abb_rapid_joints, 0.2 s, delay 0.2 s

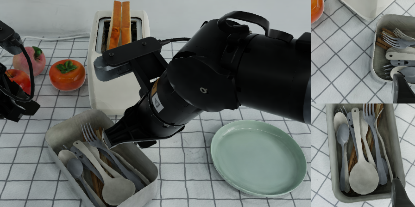R joints 49 104 -86 -11 46 24, 331 38 167, 42 28 -87, 55 -84 -1, 18. L joints 4 92 -66 -39 47 69, 392 223 161, 42 -41 -81, -69 -73 1, 16. Camera 12 30 520, 73 -2 -68, -1 -100 2
T_ROB_R: MoveAbsJ [48.5,104.5,-86.3,-11.5,45.9,23.6], vmax, fine, tool0;
T_ROB_R: g_MoveTo 18.2;
T_ROB_L: MoveAbsJ [4.1,92.3,-65.5,-39.1,46.6,68.7], vmax, fine, tool0;
T_ROB_L: g_MoveTo 15.8;

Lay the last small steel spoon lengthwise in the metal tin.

T_ROB_R: g_MoveTo 17.9;
T_ROB_L: MoveAbsJ [5.0,90.8,-66.3,-39.3,47.7,67.5], vmax, fine, tool0;
T_ROB_L: g_MoveTo 16.8;
